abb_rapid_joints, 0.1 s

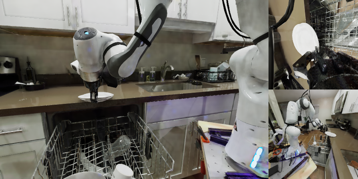R joints 21 20 -13 -118 -54 142 19, 648 12 52, 34 -51 -79, -44 66 -61, 31. Camera 235 527 245, 36 -91 -23, -93 -37 0
MoveAbsJ [21.4,19.7,-13.1,-117.8,-53.6,142.3,18.9], vmax, fine, tool0;
g_MoveTo 30.8;

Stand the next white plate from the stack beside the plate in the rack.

MoveAbsJ [20.9,20.7,-13.2,-116.8,-53.4,142.9,18.1], vmax, fine, tool0;
g_MoveTo 30.2;
